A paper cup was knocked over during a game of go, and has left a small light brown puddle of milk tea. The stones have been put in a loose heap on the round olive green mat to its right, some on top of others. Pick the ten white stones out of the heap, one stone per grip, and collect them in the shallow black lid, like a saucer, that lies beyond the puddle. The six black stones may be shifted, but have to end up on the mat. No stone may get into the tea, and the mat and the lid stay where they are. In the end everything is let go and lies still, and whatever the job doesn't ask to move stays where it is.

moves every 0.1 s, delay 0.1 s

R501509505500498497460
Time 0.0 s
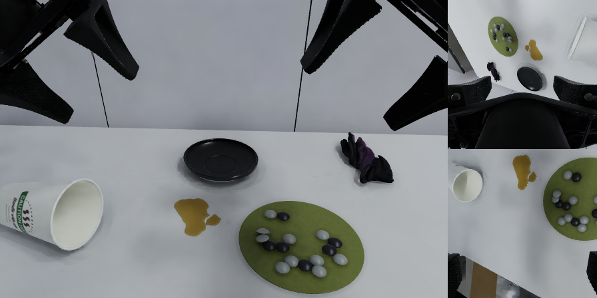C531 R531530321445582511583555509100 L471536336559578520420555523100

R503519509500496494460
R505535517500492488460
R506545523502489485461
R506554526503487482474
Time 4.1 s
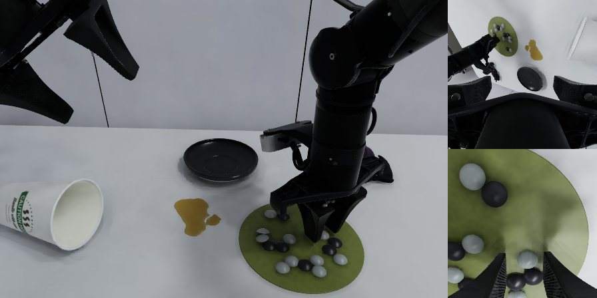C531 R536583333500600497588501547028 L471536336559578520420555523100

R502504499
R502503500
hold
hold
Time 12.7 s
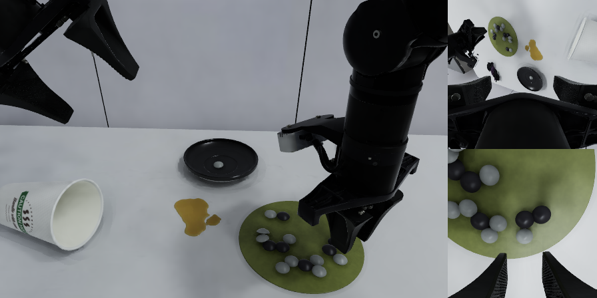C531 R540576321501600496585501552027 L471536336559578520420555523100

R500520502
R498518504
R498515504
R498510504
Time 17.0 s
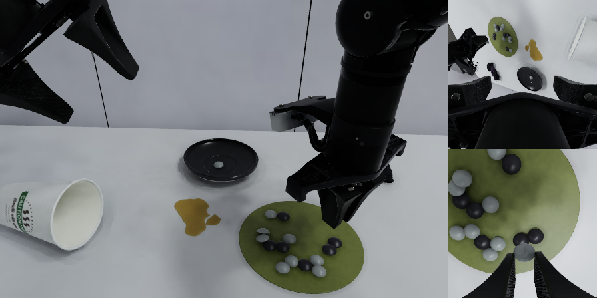C531 R535571331496600505585500552014 L471536336559578520420555523100

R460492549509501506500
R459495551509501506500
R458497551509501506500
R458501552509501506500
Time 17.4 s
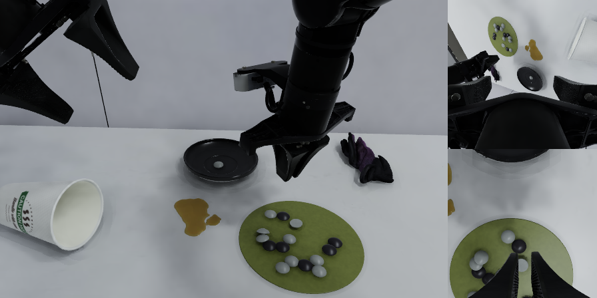C531 R523568347490598516586500552009 L471536336559578520420555523100

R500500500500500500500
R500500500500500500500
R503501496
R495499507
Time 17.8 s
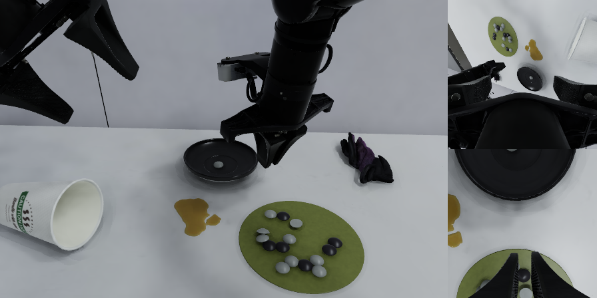C531 R519567352488597519586500551009 L471536336559578520420555523100

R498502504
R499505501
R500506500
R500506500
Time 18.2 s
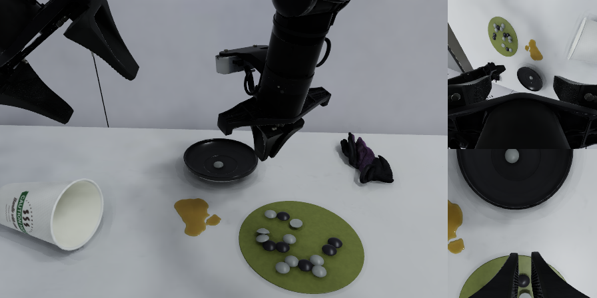C531 R518566354487597520586500551009 L471536336559578520420555523100

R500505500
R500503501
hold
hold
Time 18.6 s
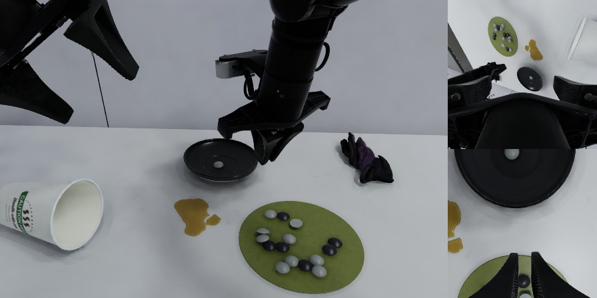C531 R518567353488597519586500551009 L471536336559578520420555523100

hold
hold
R505503493499500499518
R510506485497500498518
R518511475493500496510
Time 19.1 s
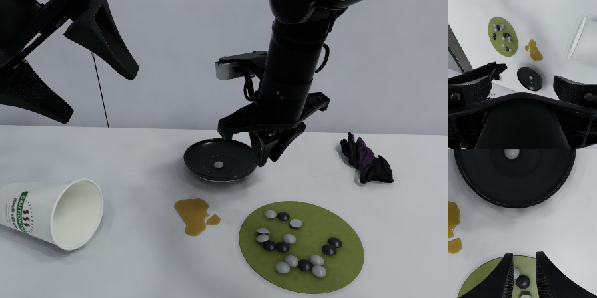C531 R519569352489598518586500551026 L471536336559578520420555523100

R522511469491500495500
R522509471491500494500
R521509472490500494500
R517507477489500494500
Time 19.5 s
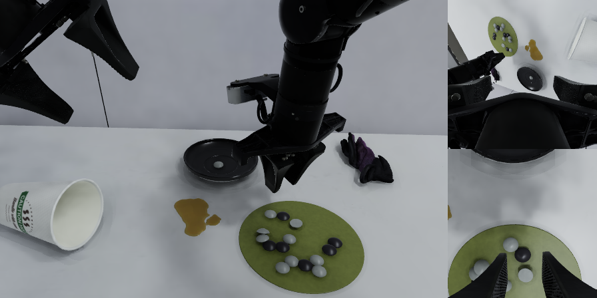C531 R524573345493599511586501551027 L471536336559578520420555523100

R515507480490499494500
R511507486491499494500
R507510490492499495500
R505508494494499496500
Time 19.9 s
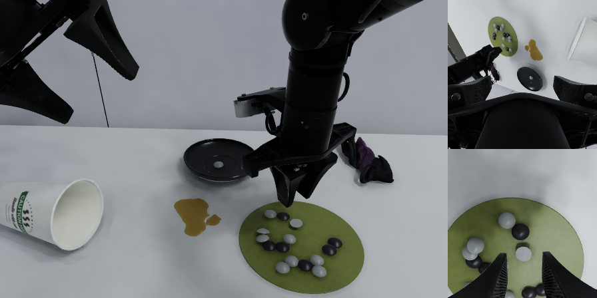C531 R527575340498600502586501551027 L471536336559578520420555523100

R504504496497499498500
R503500497
R503500497
R503500497
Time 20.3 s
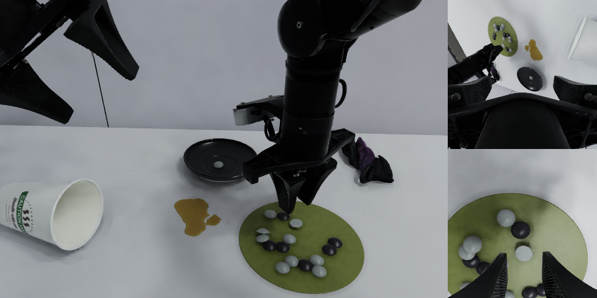C531 R528577339499600499586501551027 L471536336559578520420555523100

R503500497
R503500497
R502500498
R502500498
R502500498
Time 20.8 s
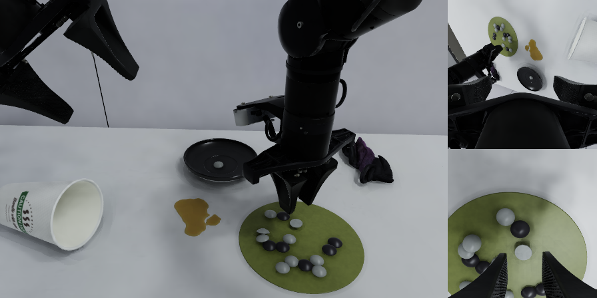C531 R528577339500600499586501551027 L471536336559578520420555523100

hold
hold
hold
hold
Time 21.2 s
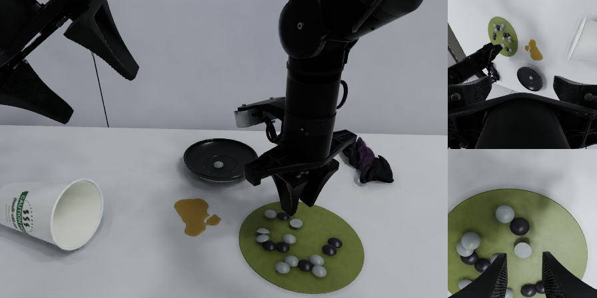C531 R528577338500600498586501551027 L471536336559578520420555523100

R501503498
R502508497499500500500
R501513498
R500516500
R499517502
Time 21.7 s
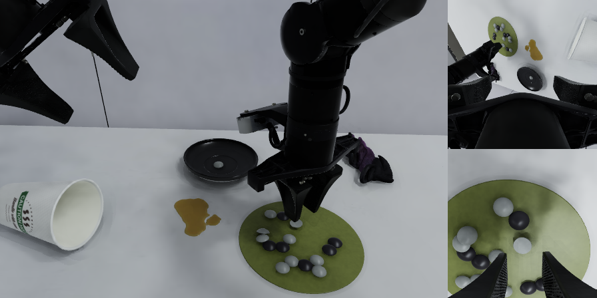C531 R529579337501600496586501551027 L471536336559578520420555523100

R498517502
R498514502
R498511502
R499508502
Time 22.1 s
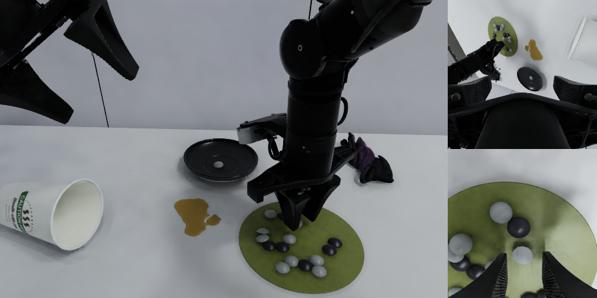C531 R529582337501600496586501551027 L471536336559578520420555523100

R499506502
R499505502
R499505501
R499505501
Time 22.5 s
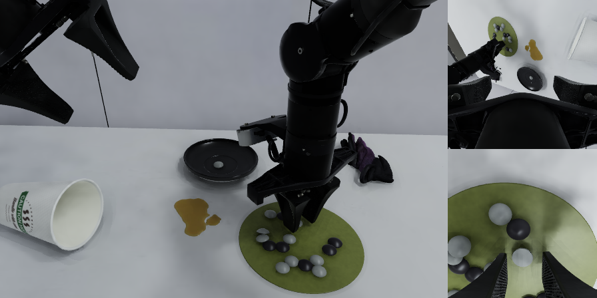C531 R529583337501600496586501551027 L471536336559578520420555523100

R499504501
R499503501
hold
hold
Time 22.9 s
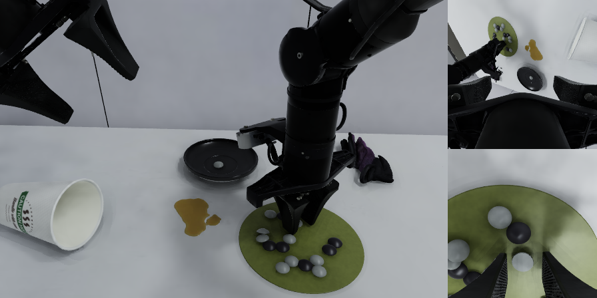C531 R529584337500600497586501551027 L471536336559578520420555523100

hold
R499500501500500500482
R499500501500500500482
R499500500500500500490
R498500499500500500495
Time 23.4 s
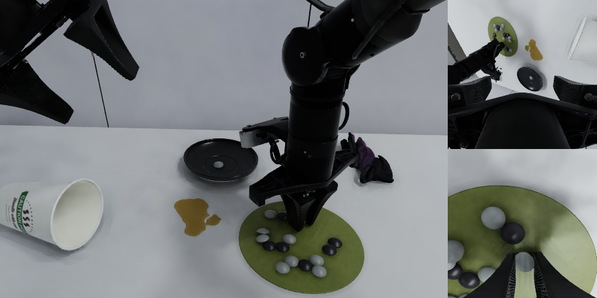C531 R530584338500600497586501551014 L471536336559578520420555523100

R498500499
R498500499
R498494499500500500505
R498487499
R498477499
R500467501
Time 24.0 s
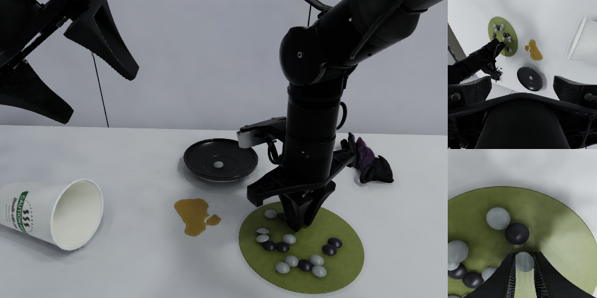C531 R529584337501600497586501551014 L471536336559578520420555523100

R501469502
R501477502
R501486501
R502490500
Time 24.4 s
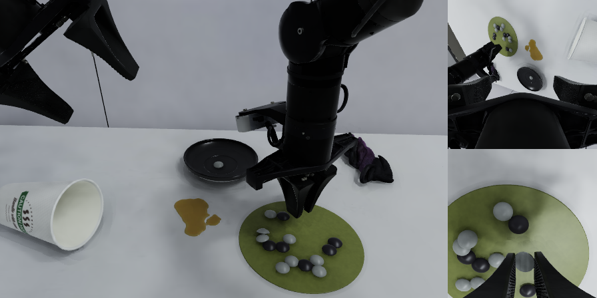C531 R529578338501600496586501551014 L471536336559578520420555523100

R501490500
R502490500
R501491500
R501494500
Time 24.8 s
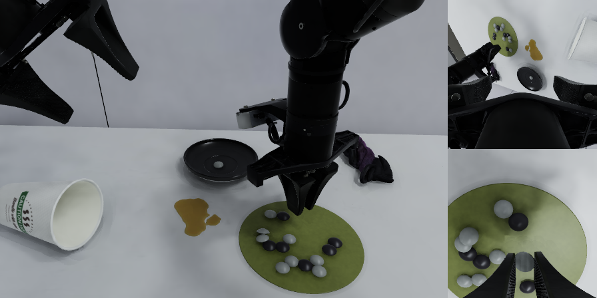C531 R529577338501600497586501551014 L471536336559578520420555523100

R501498500
hold
hold
hold
R494495510503499501490
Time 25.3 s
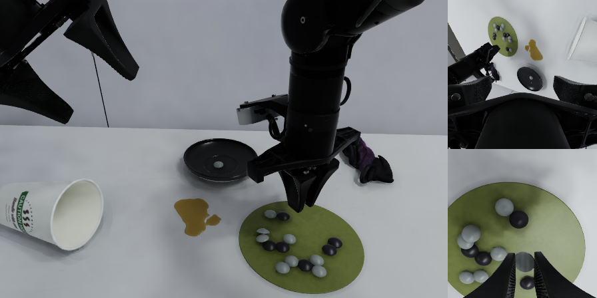C531 R529576338500600497586501551014 L471536336559578520420555523100

R486490520505498502490
R475485536510495504490
R466486545512493505490
R459490552514491505490
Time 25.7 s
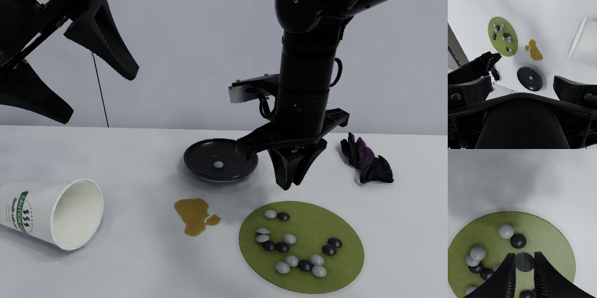C531 R524571346496600505585501552014 L471536336559578520420555523100

R456494556514491505490
R457500556515491504490
R460505554515491504490
R466513546515491504490
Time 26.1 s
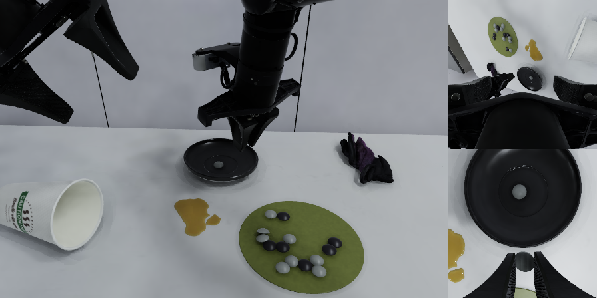C531 R510567365487597521581498558014 L471536336559578520420555523100

R471518540515491504490
R478523530515491504490
R482525524515492504490
R488523515513493503490
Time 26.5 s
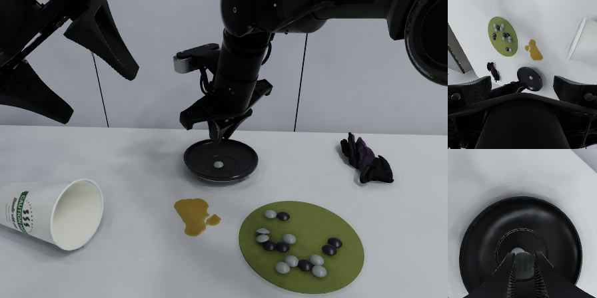C531 R501573378478591535576493564014 L471536336559578520420555523100

R493524509511494502490
R496520504507495501490
R497513503505497500490
R498503504504498500490
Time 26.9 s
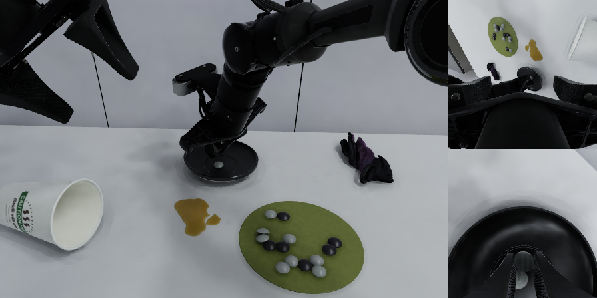C531 R500580379475588540574491566014 L471536336559578520420555523100

R498501504503498500490
R499501502503498499490
R499501502503498499490
R499501502
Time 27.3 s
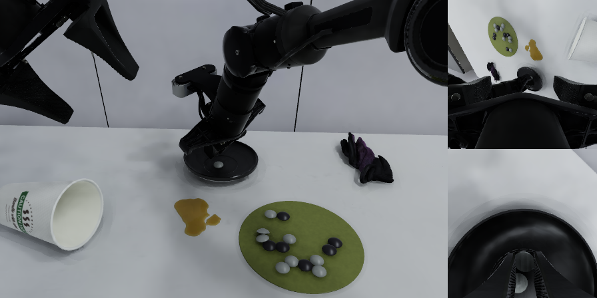C531 R499580379475588541574490567014 L471536336559578520420555523100

R499500503
R499499502
hold
hold
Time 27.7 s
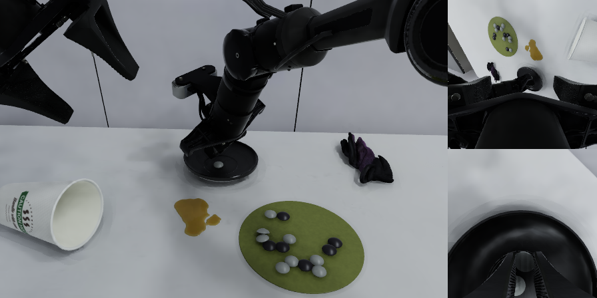C531 R500580380475587542573489567014 L471536336559578520420555523100

hold
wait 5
R500500500500501500515
R500500500500500500515
R502490497497499498511
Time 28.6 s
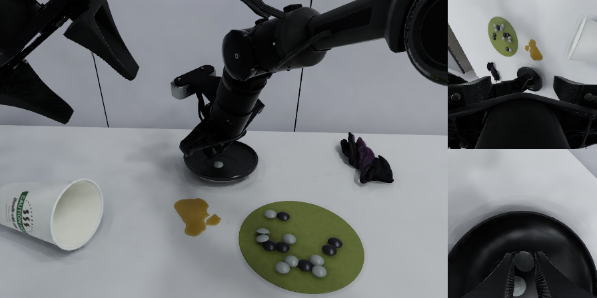C531 R499580380475587543572488568026 L471536336559578520420555523100

R504481493494497496500
R513474478489495492500
R522471463485494490500
R531481447483493489500
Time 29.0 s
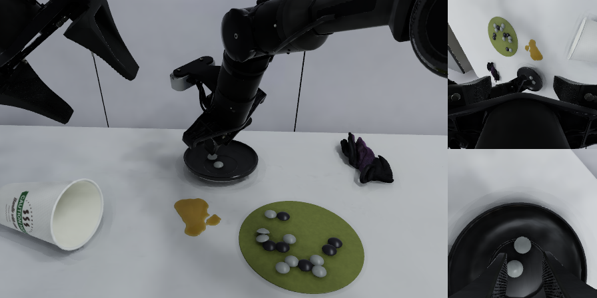C531 R502575376479591536569487571027 L471536336559578520420555523100

R538492436481492488500
R539507434481492488500
R538516436480492487500
R532522447482493488500
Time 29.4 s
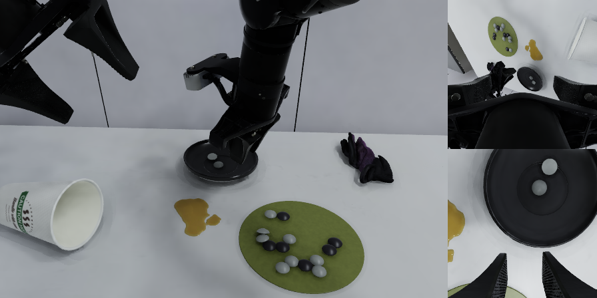C531 R512570358489598518560492579027 L471536336559578520420555523100

R527524456483493489500
R518526471486495491500
R512527481489496493500
R507526489492498495500
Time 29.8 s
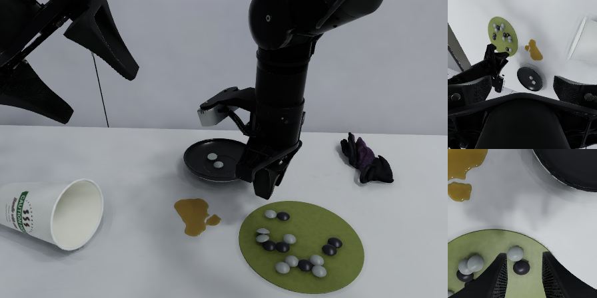C531 R520577345498600502553499585027 L471536336559578520420555523100

R504526492494499497500
R503521495496500498500
R503517496497500498500
R503513496497500499500
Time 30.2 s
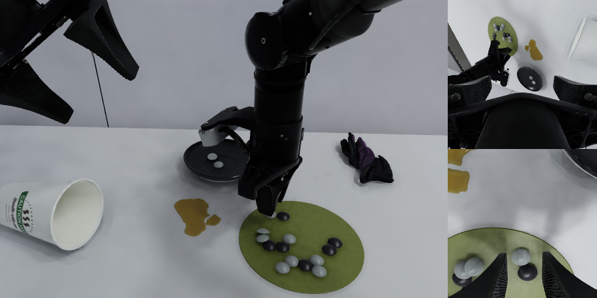C531 R520582344500600499552501585027 L471536336559578520420555523100

R503511496497500499500
R503509496497500498500
R503509496497501499500
R503509496497501499500
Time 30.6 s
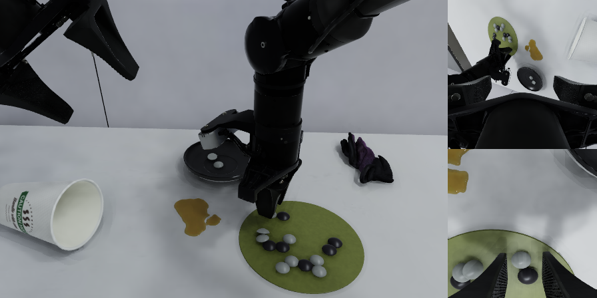C531 R520582344500600499552501585027 L471536336559578520420555523100

R503508497497501499500
R503507497
R502504498
hold
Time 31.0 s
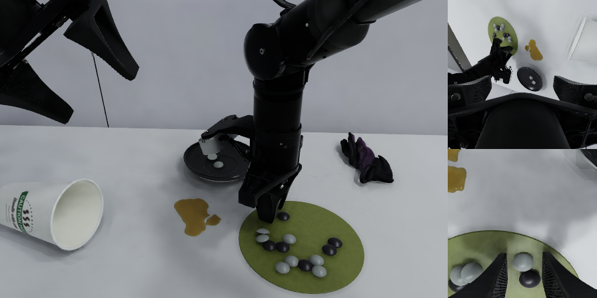C531 R520584343501600497552502585027 L471536336559578520420555523100

hold
hold
R500501499500500499482
R500501499500500499482
R500501499500500500490
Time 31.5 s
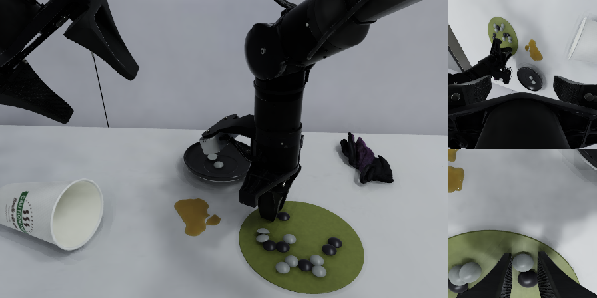C531 R521584343501600498552502585017 L471536336559578520420555523100

R500501498499500500495
R500501499500500500495
R500501499500500500495
R500495499500500500504
R500488499
R500477499
R500467499
R498469501
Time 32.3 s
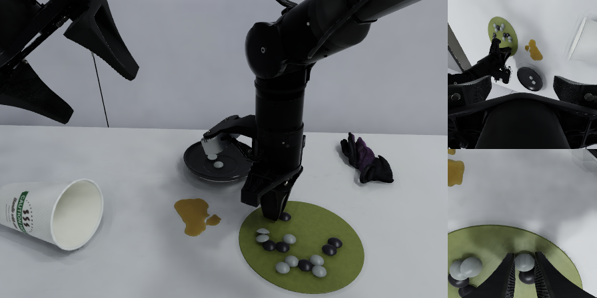C531 R522583342502600495552503585015 L471536336559578520420555523100

R496475504
R496482505503500502500
R496486505
R496486505503500502500
